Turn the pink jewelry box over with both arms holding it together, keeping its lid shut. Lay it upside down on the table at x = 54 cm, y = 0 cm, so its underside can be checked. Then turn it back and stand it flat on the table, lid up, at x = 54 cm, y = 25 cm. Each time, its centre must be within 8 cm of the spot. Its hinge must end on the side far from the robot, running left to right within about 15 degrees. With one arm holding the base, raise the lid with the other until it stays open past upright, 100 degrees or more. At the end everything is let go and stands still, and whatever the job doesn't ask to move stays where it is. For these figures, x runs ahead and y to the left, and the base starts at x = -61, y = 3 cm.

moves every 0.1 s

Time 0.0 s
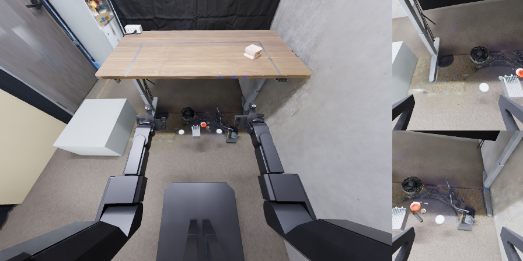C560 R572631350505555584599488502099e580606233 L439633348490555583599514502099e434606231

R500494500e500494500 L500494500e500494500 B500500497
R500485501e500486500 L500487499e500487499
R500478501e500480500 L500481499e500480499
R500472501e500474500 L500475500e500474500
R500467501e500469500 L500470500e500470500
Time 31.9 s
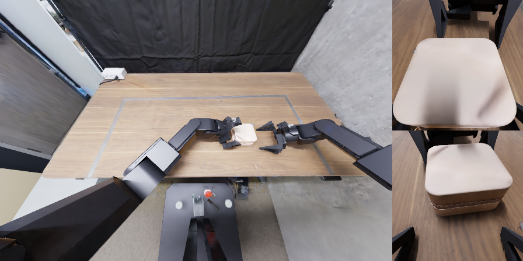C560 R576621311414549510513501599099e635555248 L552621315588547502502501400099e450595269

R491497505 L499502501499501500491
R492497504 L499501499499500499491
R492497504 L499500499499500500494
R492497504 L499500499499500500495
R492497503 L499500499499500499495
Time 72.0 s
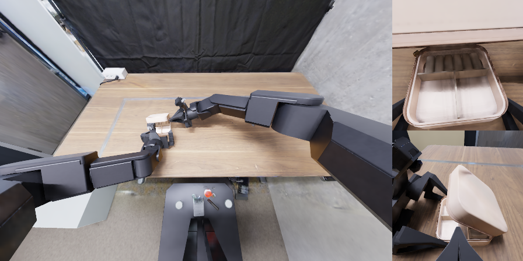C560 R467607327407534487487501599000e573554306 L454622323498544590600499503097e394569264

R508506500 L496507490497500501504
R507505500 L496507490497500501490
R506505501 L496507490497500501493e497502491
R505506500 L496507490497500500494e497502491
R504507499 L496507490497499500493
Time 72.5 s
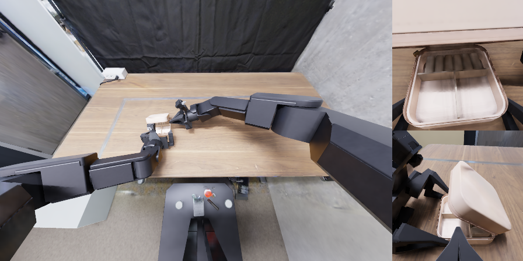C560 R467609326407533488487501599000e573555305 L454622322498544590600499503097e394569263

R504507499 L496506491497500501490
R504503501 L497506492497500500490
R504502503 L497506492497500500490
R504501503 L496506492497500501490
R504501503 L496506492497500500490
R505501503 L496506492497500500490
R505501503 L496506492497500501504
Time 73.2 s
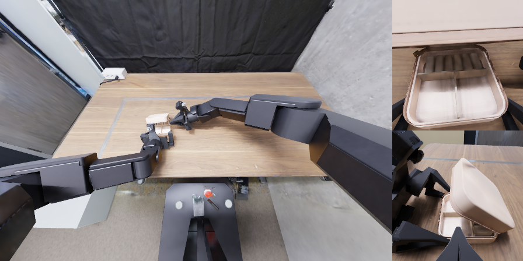C560 R467609325407533488487501599000e573556305 L454622322498544590600499502097e394569263

R503501502 L496507492496500501500
R504501503 L497507492496500500490
R504501502 L497506492497500501490
R503500502 L496506492497500501490
L497506492497500500490
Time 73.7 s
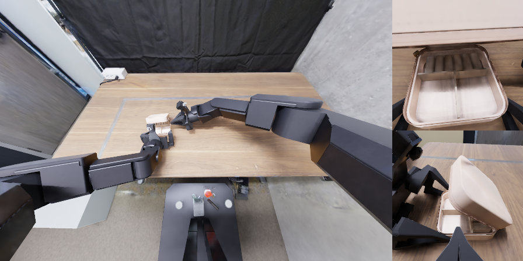C560 R468610326407534488488501599000e573556305 L454622322498544590600499503097e394569263

L497506492497500500504
L496506492497500501490
R494499500 L498506495497500501493
R488498499 L499506499497500501494
R483498497 L499506499497500501493
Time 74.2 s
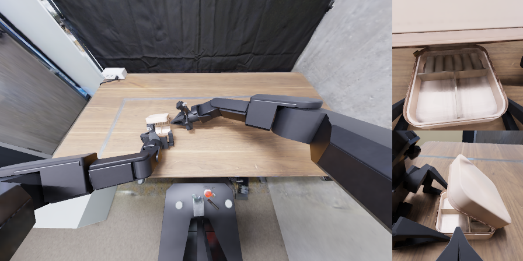C560 R467610326407534489488500599000e573556305 L454622322498544590600499503097e394569263

R479497495 L499506498497500501490
R480495496 L498506498
R485494499 L498506498
R491491503 L498506498497499501504
R493488505 L499506498
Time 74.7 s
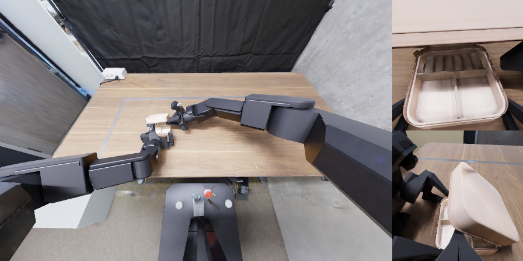C560 R463609325407535488488501599000e569556305 L454622322498544590600499503097e394569263

R492483511 L498506498497500501490
R491480514501502501500 L498506498
R490480518501507501500 L498506498
R490481516501510502500 L499506498498500500504
R492484513500511502500 L499506498
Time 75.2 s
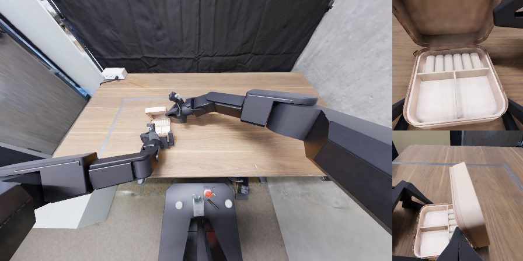C560 R461603335407536500500499600000e569554306 L454622322498544590600499503097e394569263

R492485511499512502500 L499506498497500501490
R495493512499514502500e506516491 L499506498
R496496512499514502500e504519489 L499506498
R496499512499513502500 L498506498
R495499513499512502500 L498506498
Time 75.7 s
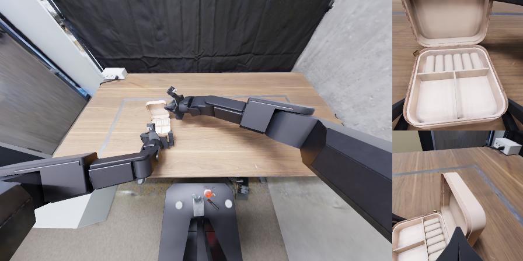C560 R461602344410535525527500596000e571560303 L454622322498544590600499503097e394569263

R493500512500508501500 L498506498498499500504
R492501508500503501500 L499506498498500500490
R489500504 L498506498497499501493
R493500504 L498506498497499501494
R501497499 L499506498498500500493
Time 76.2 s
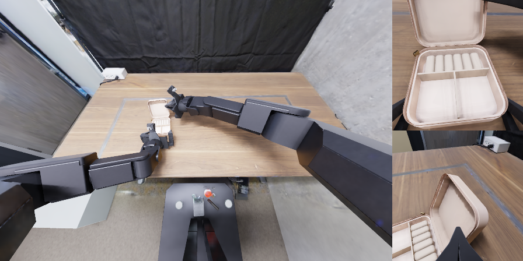C560 R460603347411535530531499595000e570561302 L454622322498544590600499503097e394569263

R507495494 L498506498
R519491490 L497504498497499501514
R531491487 L498502498
R524494490 L499502498
R521491490 L499501497
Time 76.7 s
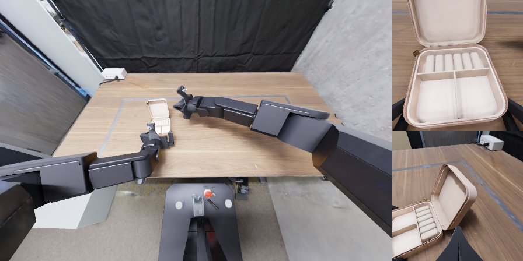C560 R471601345412536531532499595000e582561300 L454622322497545589600500503098e394569263

R524487488 L501499497
R523487488e527503487 L502499497
R528490491e529503485 L503498493
R527488489 L503496489
R519489491 L503497489
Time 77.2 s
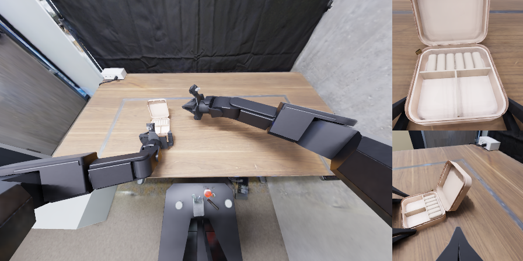C560 R484597341412536530532499595000e594560295 L453622322495546589600501505099e394569263

R516489495 L505497482
R515490493 L506496475
R514491494 L509492469499502498500e496507482
R512495498 L508488470499503498500e495506483
R503495497 L508489478499502497500
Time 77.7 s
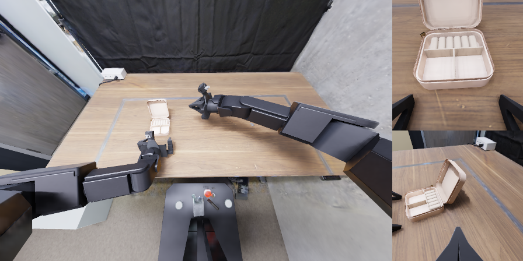C560 R491594339412535530532499595000e601558292 L454622311495548587600503504099e393572258

R499495497 L505483488501501497500
R499497498 L506479492502501497500
R499498499 L507478493503502497500
R499498499 L506479495503502498500
R499498499 L504481495502501498500
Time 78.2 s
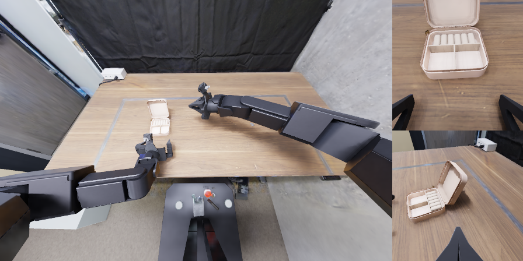C560 R491593339411535530532499595000e601558292 L454619306495549587600503505099e393572257

R499498499 L505482498502502497500
L505481500503502497500
L503480500503501498500
L505479499503501498500
L505481501504501497500e498499497
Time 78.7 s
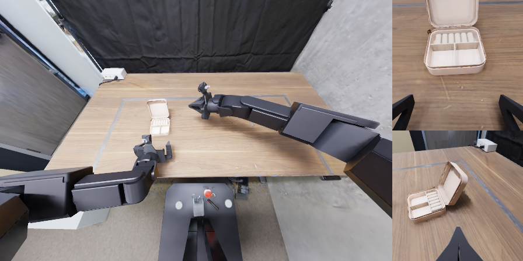C560 R491593339411535530532499595000e601558292 L455617304495550587600503504099e393571257

L505483504504502497500e498499497
L503487503502501497500
L501487503503500498500
L501486504503500498500
L502487503503500498500
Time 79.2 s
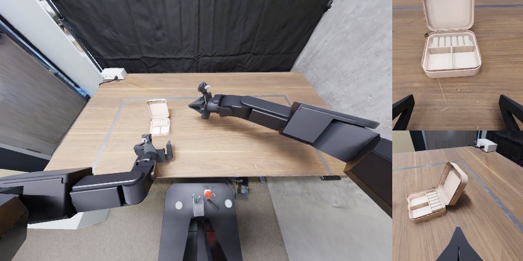C560 R491593339411535530532499595000e601558292 L455615304497549587600502503099e392572256

L501489503503500498500
L501494502
L500497501
hold
hold
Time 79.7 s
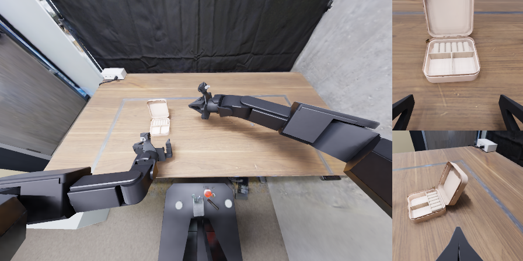C560 R491593339411535530532499595000e601558292 L456613305497547588600500503099e392571256

hold
hold
hold
hold
hold
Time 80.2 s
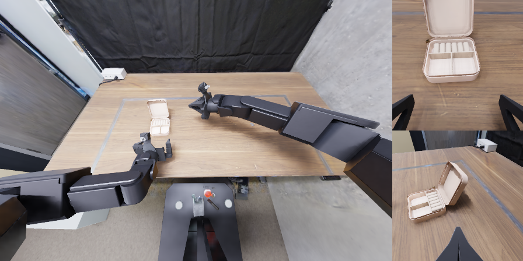C560 R491593339411535530532499595000e601558292 L456613305497547588600500503099e392571256

hold
hold
hold
hold
hold
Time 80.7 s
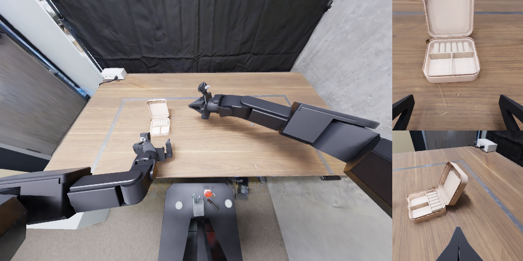C560 R491593339411535530532499595000e601558292 L456613305497547588600500503099e392571256

done
